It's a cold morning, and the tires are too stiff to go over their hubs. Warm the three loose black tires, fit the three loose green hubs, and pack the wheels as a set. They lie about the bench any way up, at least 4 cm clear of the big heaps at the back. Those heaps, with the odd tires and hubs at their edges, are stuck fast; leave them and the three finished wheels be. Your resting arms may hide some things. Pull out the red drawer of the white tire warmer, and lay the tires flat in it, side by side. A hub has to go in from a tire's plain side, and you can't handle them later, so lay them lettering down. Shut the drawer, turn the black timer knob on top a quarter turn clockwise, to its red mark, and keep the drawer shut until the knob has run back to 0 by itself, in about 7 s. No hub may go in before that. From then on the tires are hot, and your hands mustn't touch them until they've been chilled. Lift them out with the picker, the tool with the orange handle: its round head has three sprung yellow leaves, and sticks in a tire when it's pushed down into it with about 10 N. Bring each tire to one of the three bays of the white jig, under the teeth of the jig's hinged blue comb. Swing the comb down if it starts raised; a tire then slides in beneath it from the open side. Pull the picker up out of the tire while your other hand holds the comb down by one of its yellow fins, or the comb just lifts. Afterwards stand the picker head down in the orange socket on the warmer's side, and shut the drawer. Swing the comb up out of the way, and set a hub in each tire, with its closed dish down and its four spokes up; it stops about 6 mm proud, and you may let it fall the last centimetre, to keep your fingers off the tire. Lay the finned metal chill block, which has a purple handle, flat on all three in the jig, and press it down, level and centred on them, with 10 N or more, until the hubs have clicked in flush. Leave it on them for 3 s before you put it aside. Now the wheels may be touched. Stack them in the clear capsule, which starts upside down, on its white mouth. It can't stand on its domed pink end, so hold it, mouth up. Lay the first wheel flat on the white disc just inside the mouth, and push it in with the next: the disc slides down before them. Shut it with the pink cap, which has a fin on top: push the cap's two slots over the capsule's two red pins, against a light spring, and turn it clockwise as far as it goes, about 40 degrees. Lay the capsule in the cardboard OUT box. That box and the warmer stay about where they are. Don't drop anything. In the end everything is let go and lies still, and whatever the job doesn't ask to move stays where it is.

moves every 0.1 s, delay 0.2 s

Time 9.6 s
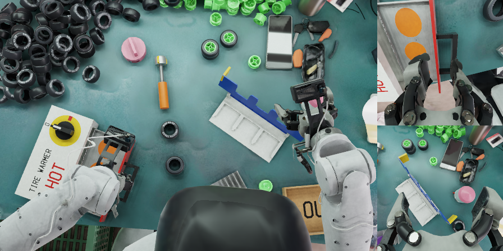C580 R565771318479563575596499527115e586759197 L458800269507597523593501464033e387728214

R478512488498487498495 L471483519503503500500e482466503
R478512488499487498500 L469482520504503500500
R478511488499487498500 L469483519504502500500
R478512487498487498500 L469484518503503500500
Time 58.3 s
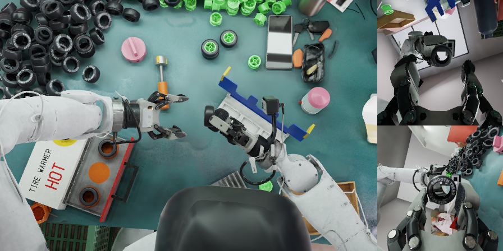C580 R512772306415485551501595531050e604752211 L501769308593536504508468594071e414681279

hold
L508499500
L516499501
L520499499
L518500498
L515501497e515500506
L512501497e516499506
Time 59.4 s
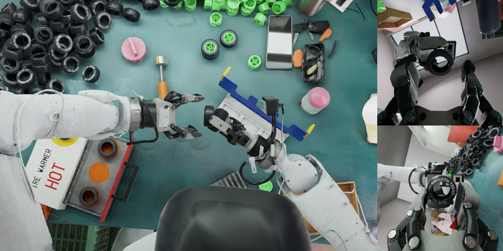C580 R512772306415485551501595531050e604752211 L511769309593536505508467594071e421681281

L508501498
L505502498e509500503
L503501498499500499460e507499502
L500501499500501500460
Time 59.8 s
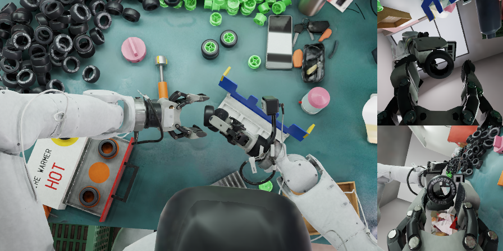C580 R512772306415485551501595531050e604752211 L514768309593536505508467594071e423681282

L499501500500500500460
L499501500500500500460
L499501500500500500460
L499501500500500500460
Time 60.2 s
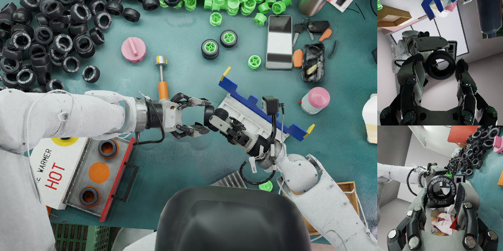C580 R512772306415485551501595531050e604752212 L514768308594535504508468594051e425680283

hold
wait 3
R500500500500500500525
R500500500500500500525
R500500500500500500522
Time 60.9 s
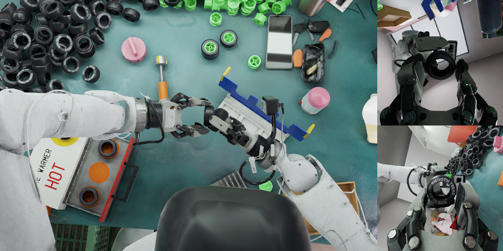C580 R512772306415485551501595531050e604752212 L514768308594535504508467594051e425681283

R500500500500500500505
hold
hold
hold
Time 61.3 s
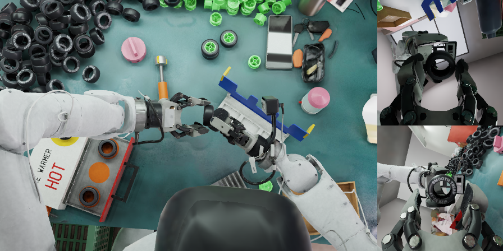C580 R512772306415485551501595531074e605751211 L514769309593535504508467594051e424680282

R515500499 L487500499
R529500499 L473501499
R538504500496501496500 L466506496500499509490
R537505500492500492500 L467510492500499517490
R532505499488500489495 L471509487500500519490
R527505500487500487495 L471510486500500519490
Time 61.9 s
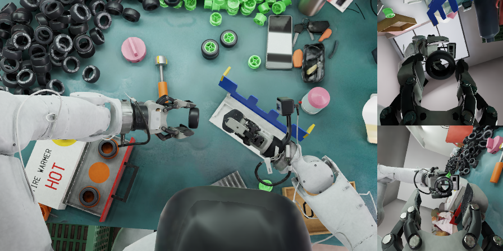C580 R521772305415487551502596529074e609748210 L505771308592540505509468594051e421679281

R523504498487500486493 L471511485501500519490
R524503499486500486500 L472511486501500519490
R524502499486500487494e518477498 L472511485500500520490
R524502501487500487500e515479500 L472511485500500520490e505478493
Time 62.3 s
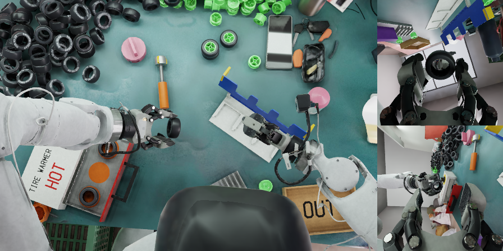C580 R533776304415515551522597507067e622736208 L492778302575566506518472594051e422665279

R524503500487500487495 L471511485500500520490e505481494
R525503500487500486500 L472510485500499519490
R525502502487500486495 L472511485500499519490
R524501502487500486500 L472512485500500519490
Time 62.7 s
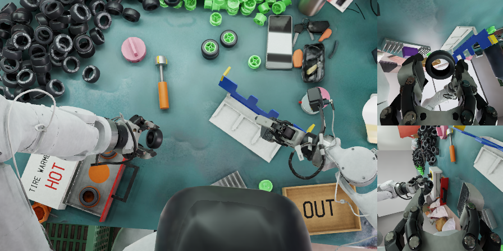C580 R542778303420538546537592488062e628728208 L482783297555583507524476594051e424658277

R524501502487500487494 L471512485500500520490
R524501502487500487500 L472511485500500520490
R525502503487500487494 L472511484500500519490e512500502
R525502504487500486500 L472512485500500519490e508504504
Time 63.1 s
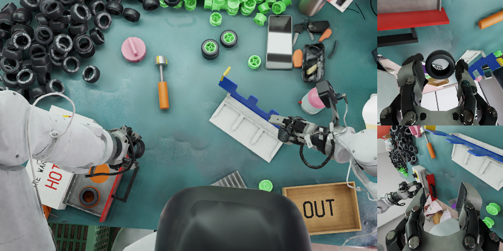C580 R553780302431564533556576468055e631722212 L469791290526596508529484595051e433653277

R524502504487500486494 L474513483500500519490
R523502504487500487500 L474513482499500519490
R523503504487501487494 L473513482499500519490e511516509
R522504504487501487500 L473513483500500519490e506522510
